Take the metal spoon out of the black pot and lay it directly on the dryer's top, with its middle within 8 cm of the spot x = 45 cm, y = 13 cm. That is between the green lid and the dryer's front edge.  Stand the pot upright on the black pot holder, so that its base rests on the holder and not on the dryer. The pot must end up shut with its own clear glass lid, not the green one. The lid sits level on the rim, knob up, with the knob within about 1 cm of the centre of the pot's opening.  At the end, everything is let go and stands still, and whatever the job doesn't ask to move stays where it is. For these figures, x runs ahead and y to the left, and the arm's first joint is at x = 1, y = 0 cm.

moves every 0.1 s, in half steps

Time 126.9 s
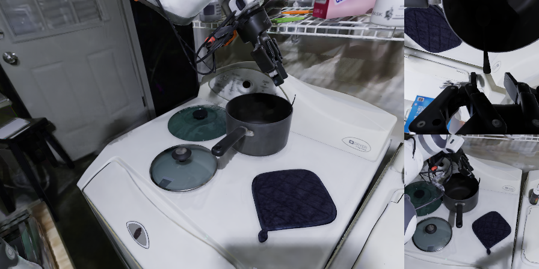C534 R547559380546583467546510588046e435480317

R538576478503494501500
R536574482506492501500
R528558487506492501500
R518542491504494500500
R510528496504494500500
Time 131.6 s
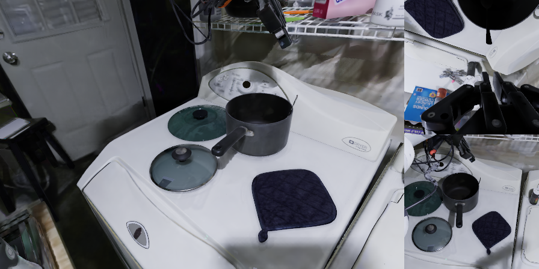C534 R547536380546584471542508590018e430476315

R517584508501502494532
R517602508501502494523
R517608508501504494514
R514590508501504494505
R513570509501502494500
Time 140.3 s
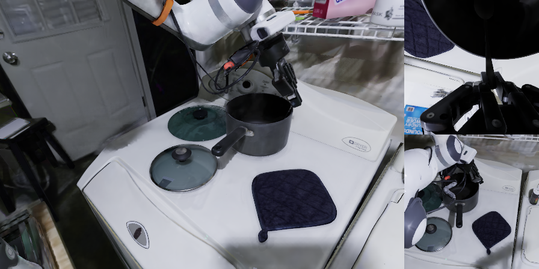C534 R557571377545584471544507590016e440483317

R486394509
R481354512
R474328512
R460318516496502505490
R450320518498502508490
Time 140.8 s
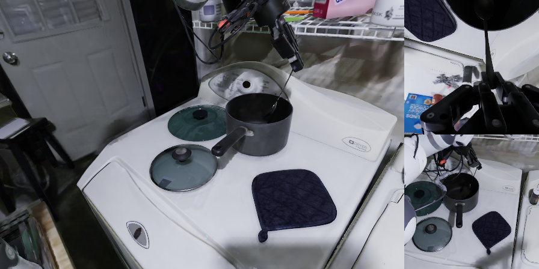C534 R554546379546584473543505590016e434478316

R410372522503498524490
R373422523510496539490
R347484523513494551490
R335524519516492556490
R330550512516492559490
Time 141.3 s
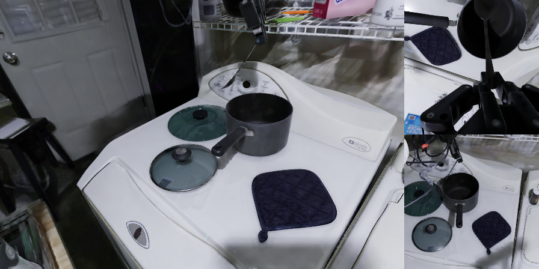C534 R531536386524596485538505593016e426473314

R328564504516490559490
R323564500515490557490
R320562500515490557490
R320564500514490555490
R322568499514490555490
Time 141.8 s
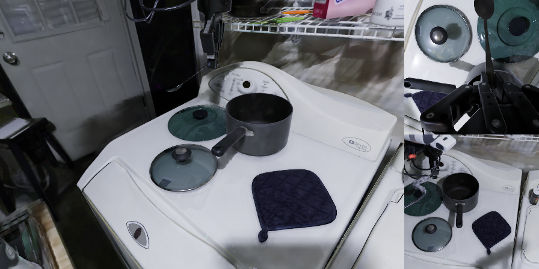C534 R501549391488599500530504595016e421470311

R329580499512490554490
R337590496513490551490
R351606497512490545490
R367616499511490540490
R385630501510492534490
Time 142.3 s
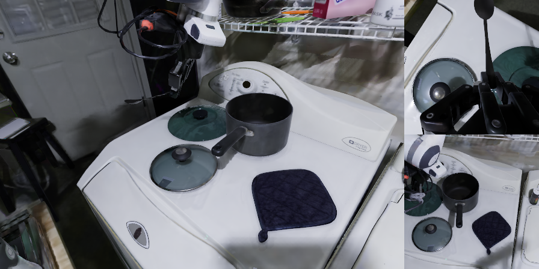C534 R474569392459591507523503597016e419469310

R400642506509494530490
R415644508510494527490
R425644512509494525490
R445620514506496520490
R463598516504496514490
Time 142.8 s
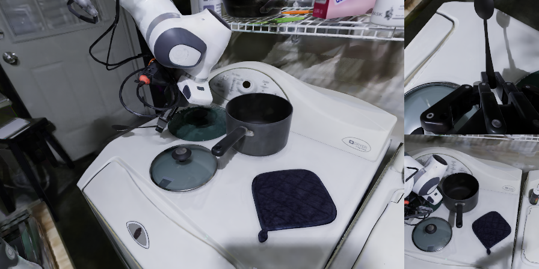C534 R461595391445583511520501598016e427473312

R478568518503498508490
R487546517
R491528515
R492516514
R491508513
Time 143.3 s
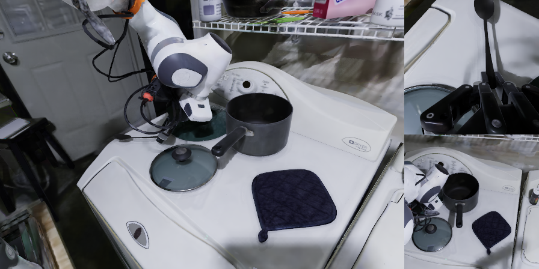C534 R460604392444582512521500598016e432476313

R491504513
R492500510
R492500510
R492500510
R492500510
R494500509
R497500507
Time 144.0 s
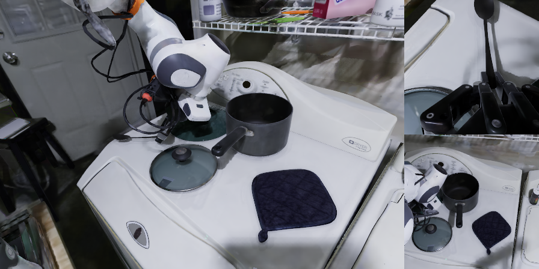C534 R458604393444582511519500598016e432477314

hold
R504498502
R506498501
R504498500
hold
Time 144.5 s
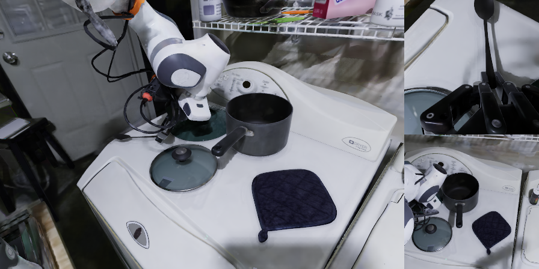C534 R459604394443582512519499598016e433477314

hold
hold
R500498496
R500498496
R498498497
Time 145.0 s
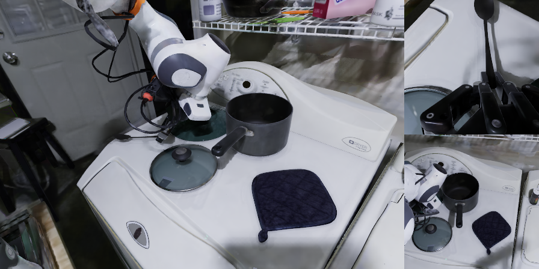C534 R459604394444582511519499598016e433477314

hold
hold
hold
hold
hold
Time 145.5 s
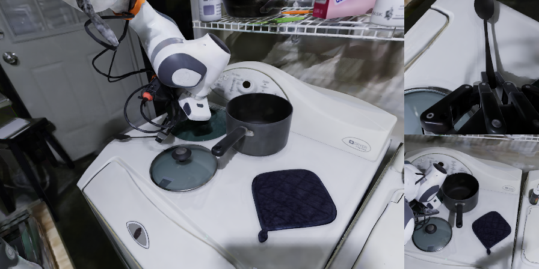C534 R458604394443582511519500598016e433477314

hold
R502500499500500500515
R502498499500500500515
R502498499500500500515
R502500499500500500506
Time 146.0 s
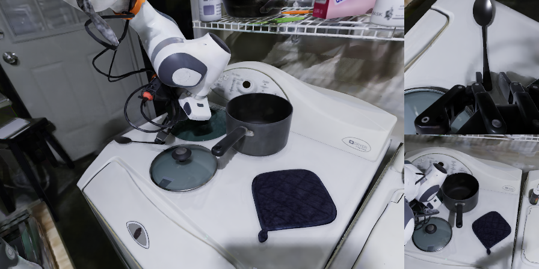C534 R459604394443581511519500598031e433477314

R506488498
R511476498
R529438494501498497510
R547406489500498496510
R575380476499496484507
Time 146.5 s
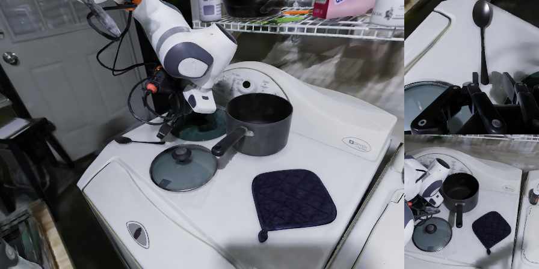C534 R463597393443581510518500598041e431476313

R596366468497492473500
R609364460497490462500
R612366456497486457500
R616378455497486457500
R619388453497484457500
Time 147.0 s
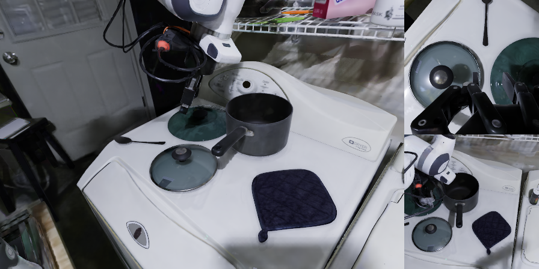C534 R485573386463593505513500599040e423471310

R633410452498482459500
R643430450500480462500
R652460449500480467500
R659484452501480468500
R656510463503482472500
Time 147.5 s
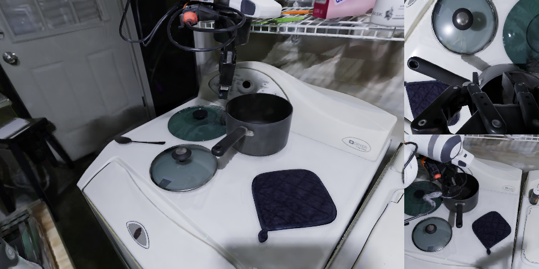C534 R509560374484599499507502600040e423470308

R652526475504482476500
R625530488504484481500
R602528497505484485500
R575520507506486487500
R560512512507488489500
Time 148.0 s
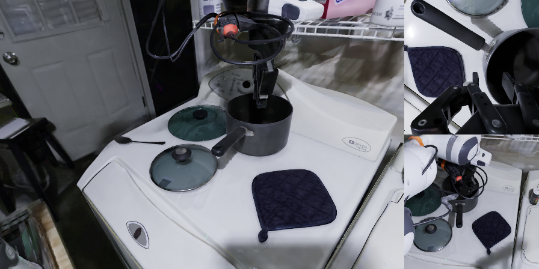C534 R531564367495600497502503600040e432475308

R543506516506488491500
R533504515505488492500
R524506516506490494500
R518506517506490494500
R515508516507490496500
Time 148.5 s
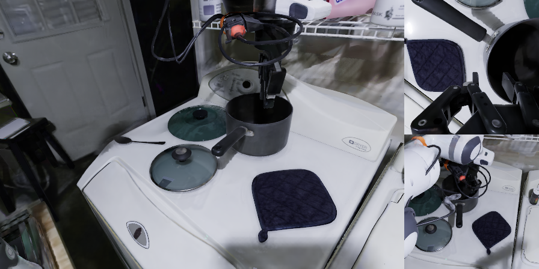C534 R534564367497600497502503600040e434476308

R513506518507490496500
R513506518507490496500
R510506515505492497500
R505506511503496498500
R501504509
